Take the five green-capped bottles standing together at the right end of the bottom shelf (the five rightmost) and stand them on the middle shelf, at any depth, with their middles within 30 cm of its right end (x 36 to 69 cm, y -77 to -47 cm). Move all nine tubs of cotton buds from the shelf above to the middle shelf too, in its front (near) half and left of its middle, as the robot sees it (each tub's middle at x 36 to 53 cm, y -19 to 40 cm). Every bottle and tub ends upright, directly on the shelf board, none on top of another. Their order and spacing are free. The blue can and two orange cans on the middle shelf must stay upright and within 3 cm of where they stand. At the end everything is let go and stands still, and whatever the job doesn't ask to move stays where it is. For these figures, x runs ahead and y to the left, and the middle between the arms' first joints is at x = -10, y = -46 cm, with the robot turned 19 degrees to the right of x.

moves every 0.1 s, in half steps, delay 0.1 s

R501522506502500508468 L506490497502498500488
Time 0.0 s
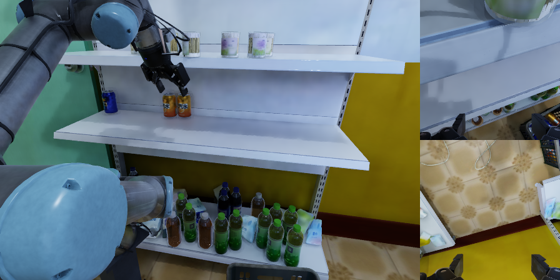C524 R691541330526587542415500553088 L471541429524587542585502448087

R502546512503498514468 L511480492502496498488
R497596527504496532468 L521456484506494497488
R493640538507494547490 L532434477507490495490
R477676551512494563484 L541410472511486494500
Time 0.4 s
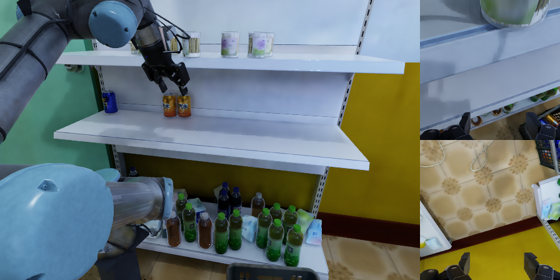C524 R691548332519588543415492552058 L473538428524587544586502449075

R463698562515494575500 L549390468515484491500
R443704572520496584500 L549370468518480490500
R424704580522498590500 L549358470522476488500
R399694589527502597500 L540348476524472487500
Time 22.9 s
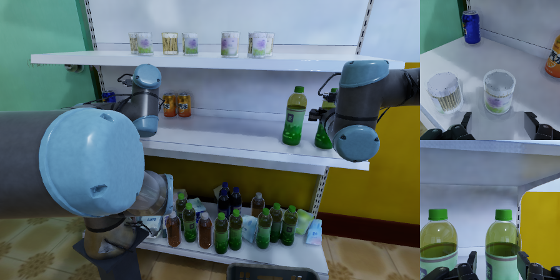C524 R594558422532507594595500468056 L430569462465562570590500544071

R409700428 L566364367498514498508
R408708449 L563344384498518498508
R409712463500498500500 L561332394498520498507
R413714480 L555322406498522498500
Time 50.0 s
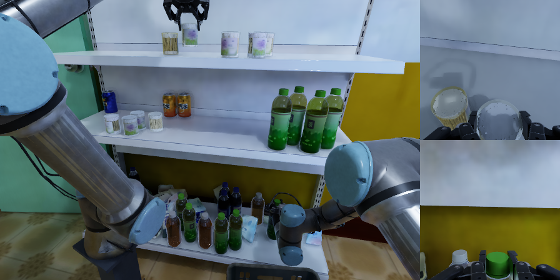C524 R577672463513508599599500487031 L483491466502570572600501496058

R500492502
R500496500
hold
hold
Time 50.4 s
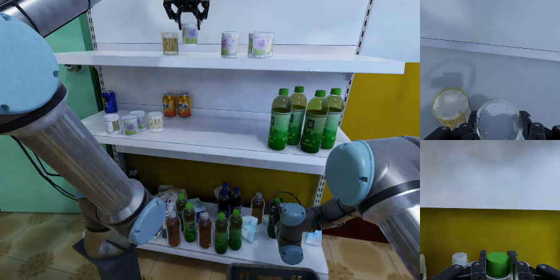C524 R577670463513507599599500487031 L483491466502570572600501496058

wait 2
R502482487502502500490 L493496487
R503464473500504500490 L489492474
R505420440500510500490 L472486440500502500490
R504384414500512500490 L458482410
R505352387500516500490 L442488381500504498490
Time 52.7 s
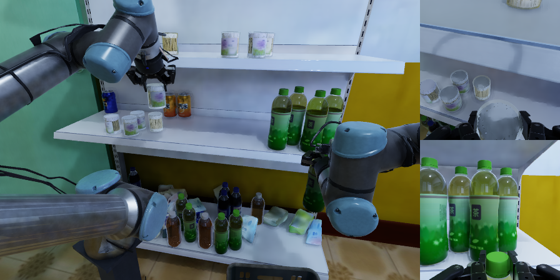C524 R587570402530507595596500470031 L454542438491570571599501512058

R573274500 L447674561502480500490
R588298532 L445658572502480500490
R599320560 L440644581502480500490
R611370597 L440610591500484500490
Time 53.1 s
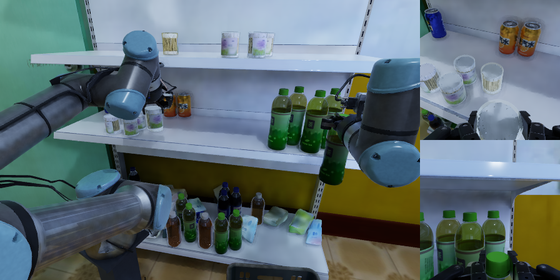C524 R596545403530507595595501470031 L448562446485569570598500520058

R620412625 L440582599500486500490
R611462633 L447552596500490500490
R603502633 L454532590
R578526605 L465524570
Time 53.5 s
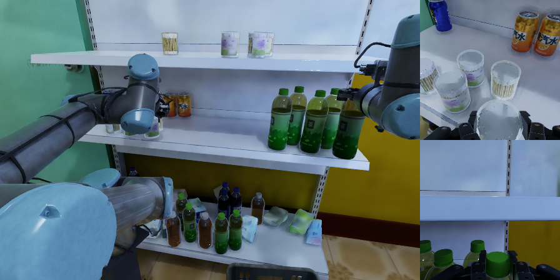C524 R609535417530507595595501470031 L441571457481569570597500526058

R556538579 L475522552
R534536550 L486520531
R520530529 L491520518
R509520517 L496514509
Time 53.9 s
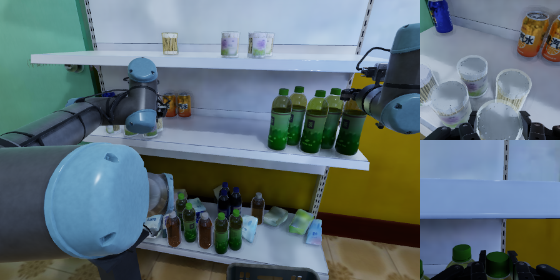C524 R616539426530507595595501470031 L438574463481569570596500527058

R504514509 L499510504
R501512506 L498506502
R501508504 L500504502
R500506502 L500504500
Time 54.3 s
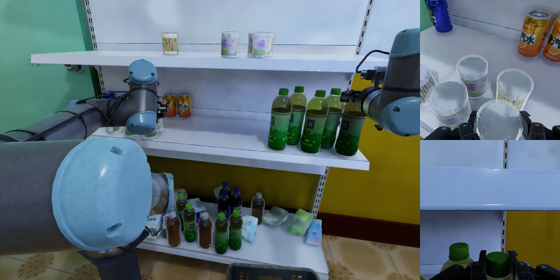C524 R616540427530507595595501470031 L438574464481569570596500527058

R500506502 L500504500
R500504500 L500504500
L500504500
L500504500
R500502498500500500525 L500504500498500498514
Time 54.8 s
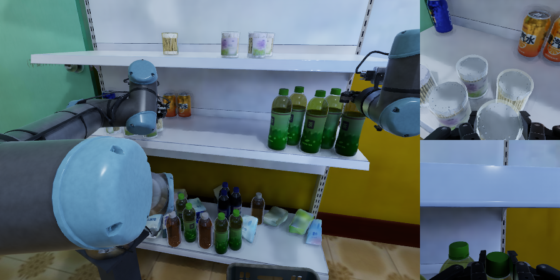C524 R616540427530507595596500470031 L438574464481569570596500527058

R500502498500500500525 L500504498498500498514
R495500485500500500525 L506494480498500498514
R490500471500500500525 L511486461498500500514
R480494441500500500517 L524456424502500500509
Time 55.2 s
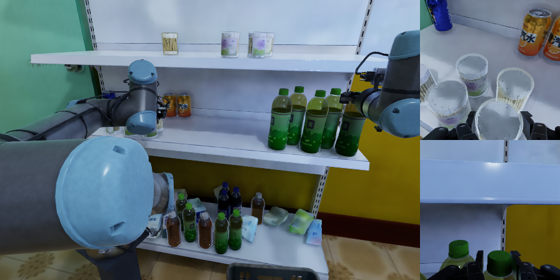C524 R616541427529507595596500470054 L439575463481570569596500526072

R473488412 L534430392
R464486387 L545390377504502501500
R461486371 L555360375506506501500
R461486373 L557330387506512501500
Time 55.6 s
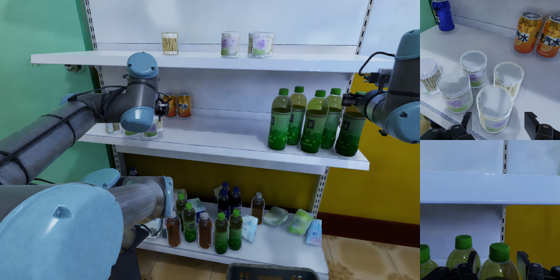C524 R613540416529507595596500470056 L443566451481569570597500526072

R465488381 L558308401506516501500
R470490400 L557294416506518501508
R476490419 L553286427504520501508
R483492444 L548282434504522501508
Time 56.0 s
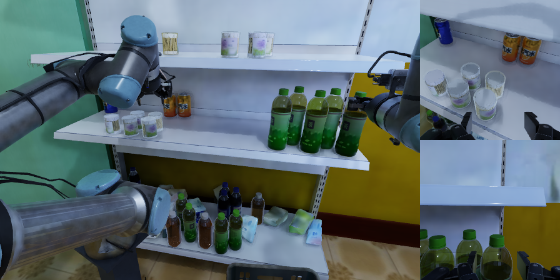C524 R608539403529507595596500470056 L451543439486568572598500520072

R489494465 L545278438504524501507
R494494481 L539276448506524501500
R498496488 L534276457506524501500
R499496494 L534292487506516501500
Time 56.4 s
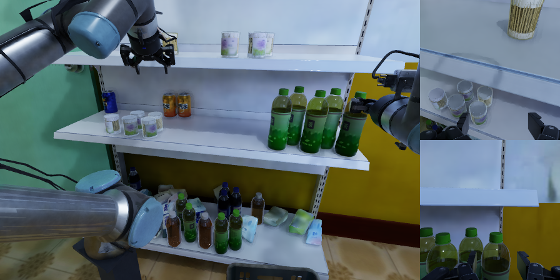C524 R607539399529507595596500470056 L456517432492566575600500510079

R499496496 L536308515506510501500
L542342567506496501500
L548370609504486499500
L548406633504478499500
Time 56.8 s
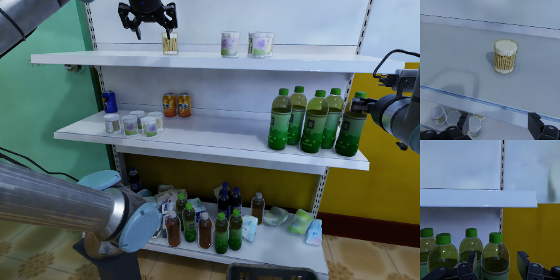C524 R607538398530507595596500470056 L461494438493564576600500508079

L545436646504472499500
L538460631504474499500
L530476612504478499500
L521486577502484500500
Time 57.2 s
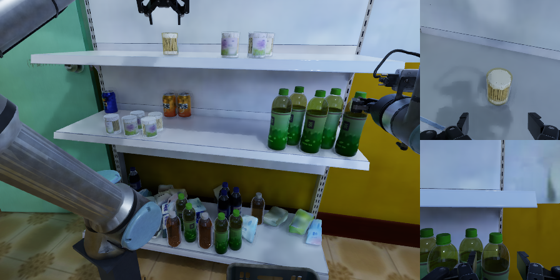C524 R607538398530507595596500470056 L466488452486564576598500518079

L512492549502490500500
L505494526502494500500
L502496512
L499496504
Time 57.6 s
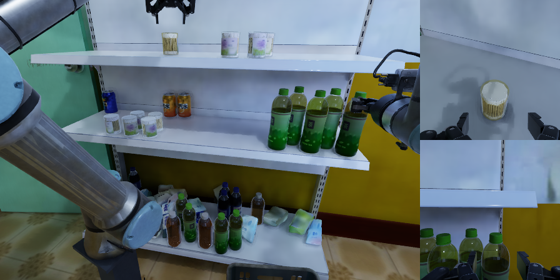C524 R607538398530507595596500470056 L468488458483563576598500522079

L498496502
L500496500
hold
hold
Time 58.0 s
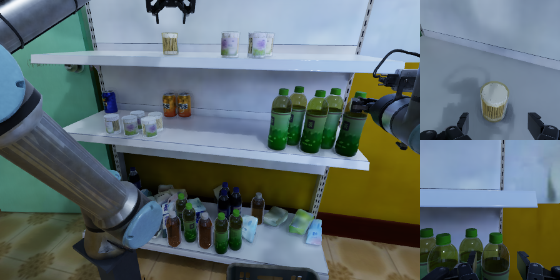C524 R607538398530507595596500470056 L468487458483563576598500522079

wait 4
L495506515
L492512530
L486526562
L479542590
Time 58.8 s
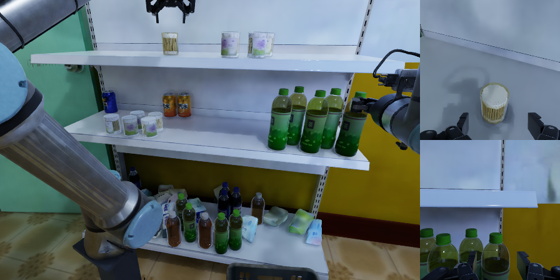C524 R607538398530507595596500470056 L467487460483563576598500522079

L477552600
L477560602
L480558585
L485552568
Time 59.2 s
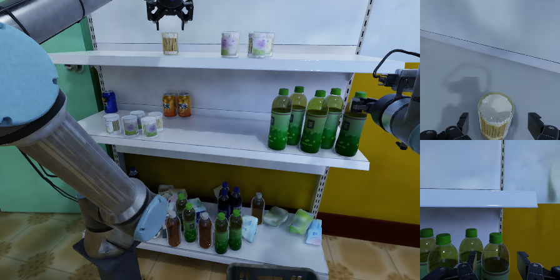C524 R607538398530507595596500470056 L465493472483563576598500522079

L489540549
L492528532
L496518521498500500460
L496512513498500500460
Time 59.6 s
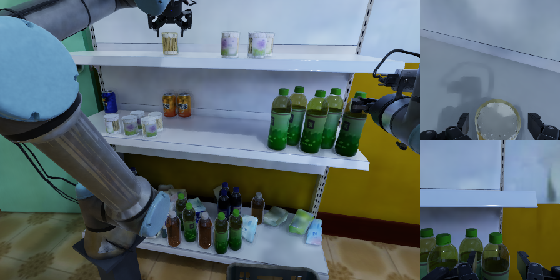C524 R607538398530507595596500470056 L463498477483563576598500522079

L498508509498500500460
L499504504
L498490502500500500460
L500478502500500500460
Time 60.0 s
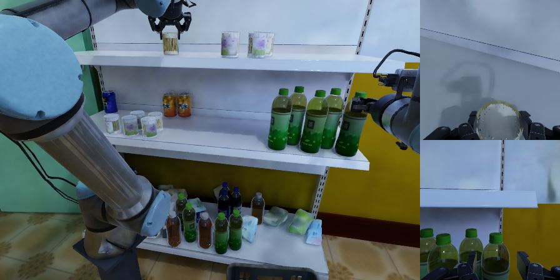C524 R607538398530507595596500470056 L463498478483563576598500522058

L500460502500500500460
L500442500500500500460
L500452500
L500464500
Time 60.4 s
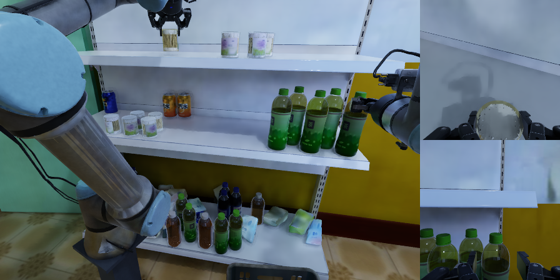C524 R607538398530507595596500470056 L463493478483563576598500522058

L500478500
L500488500
L500494500
hold
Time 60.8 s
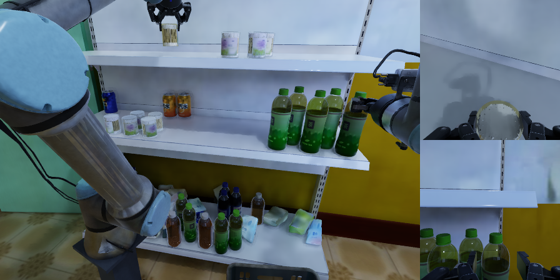C524 R607538398530507595596500470056 L463491478483563576598500522058

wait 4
L496494480
L494488458
L485480411500504500490
L478472368500508500490
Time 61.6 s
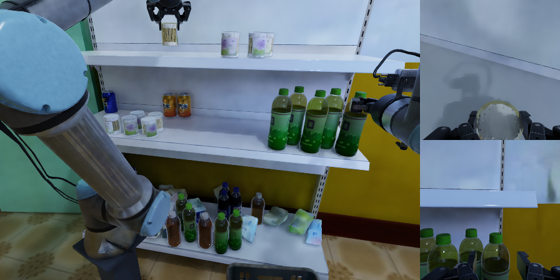C524 R607538398530507595596500470056 L463490476483563576598500522058

L471480330500514500490
L468492303500518500490
L469526298500520500490
L471554300500522500490
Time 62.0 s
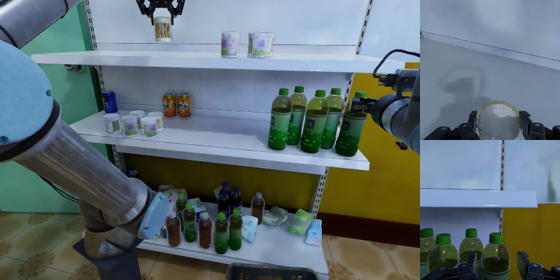C524 R607538398530507595596500470056 L460487455488563577599500516058

L477596331500520500490
L485632362500518500490
L493668412500514500490
L501696451500510500490
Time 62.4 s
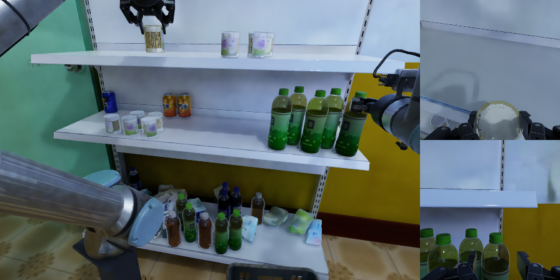C524 R607538398530507595596500470056 L457499435494563577600500508058

L506712489
L507722515
L507724537
L508724553
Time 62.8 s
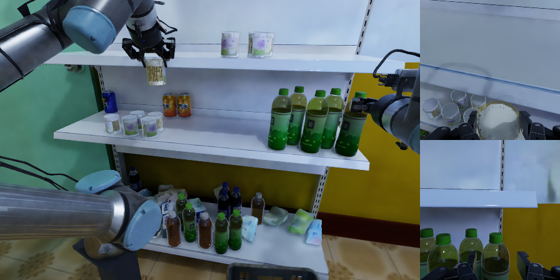C524 R607538398530507595596500470056 L458524434496563577600500505058

L507720570500498500490
L506716582500496500490
L505704601500492500490
L506692617500488500490
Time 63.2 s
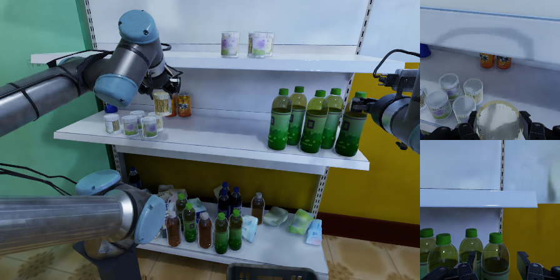C524 R607538398530507595596500470056 L459550443495563577600500506058

L507660639500484502490
L508628657500480502490
L508588655500478500490
L507558651500476500490
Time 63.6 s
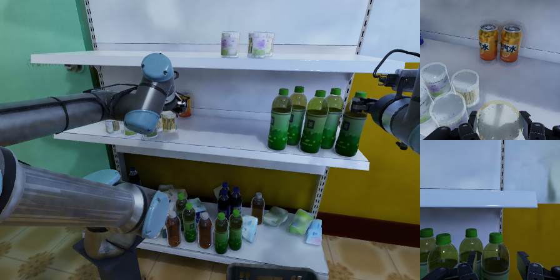C524 R607538398530507595596500470056 L461568460490563577599500513058

L505542619500480500490
L505532591500484500490
L503526558502490500490
L503520534
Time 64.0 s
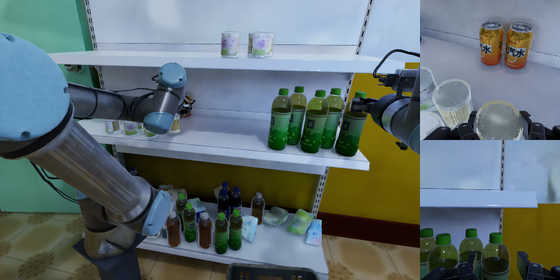C524 R607538398530507595596500470056 L462573474484563576598500521058

L500514518
L500508508
L498506502
L498504500
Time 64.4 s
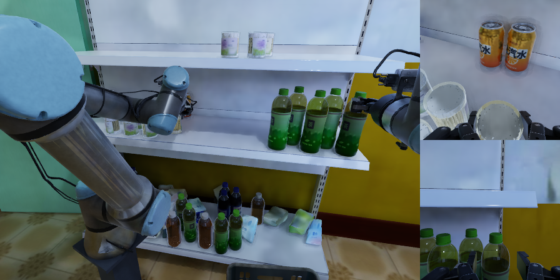C524 R607538398530507595596500470056 L462574476483563576598500522058

L498504500
L498504500
L500504500
L500504498
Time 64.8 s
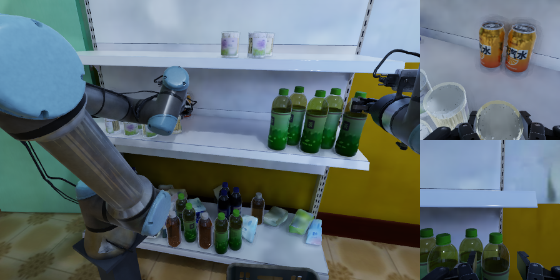C524 R607538398530507595596500470056 L462574477483562576598499522058

L500504498498500500514
L499502496498500500513
L505498475498502500513
L513492453498504500513
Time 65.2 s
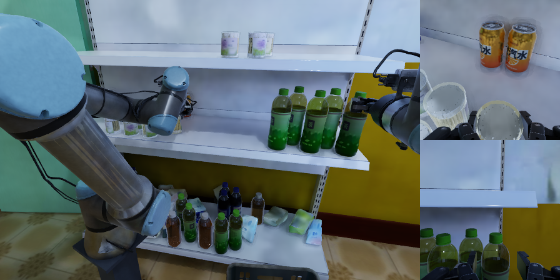C524 R607538398530507595596500470056 L462575476483563576598500522062

L537482405498514500509
L555476363498526500500
L574448337496538501500
L586422324496548501500
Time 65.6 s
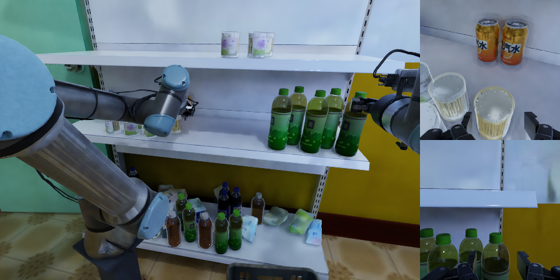C524 R607538398530507595596500470056 L466573465488563576599500515071

L588382334496552501500
L586348347496552499500
L582320364496548499508
L578302377496546499508
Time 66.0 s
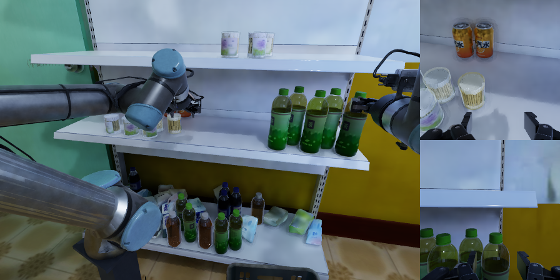C524 R607538398530507595596500470056 L479556444506565576600500492071

L576290389496542501508
L574282398498542500508
L575278406496540501500
L577278412496540501500
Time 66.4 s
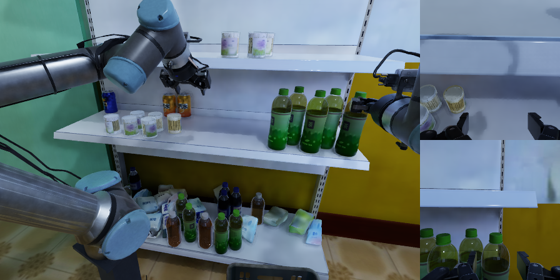C524 R607538398530507595596500470056 L488530432519566572597500475079

L584278427496538501500
L590280440494538501500
L591298466494532501500
L591314488494526503500
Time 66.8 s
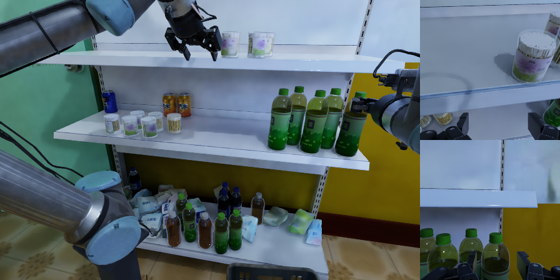C524 R607538398530507595596500470056 L497507425528568568592500462079

L578350505496518503500
L564380516496512503500
L543420514498508500500
L526452509
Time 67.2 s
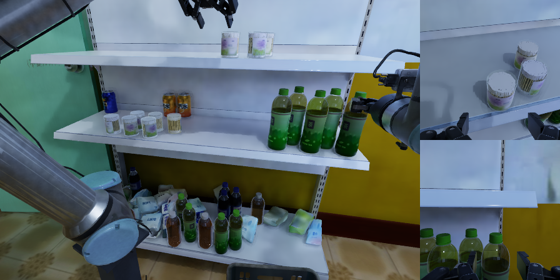C524 R607538398530507595596500470056 L506490426532569565589500455079

L513474506
L506486501
L502492500
L500494500
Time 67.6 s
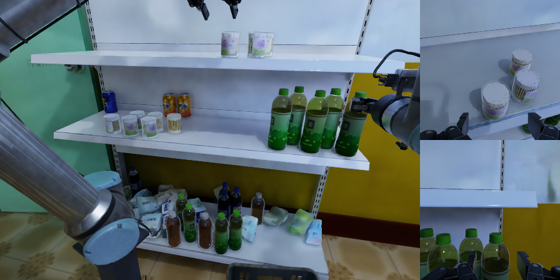C524 R607538398530507595596500470056 L508487426533569564589500454079

hold
hold
hold
hold
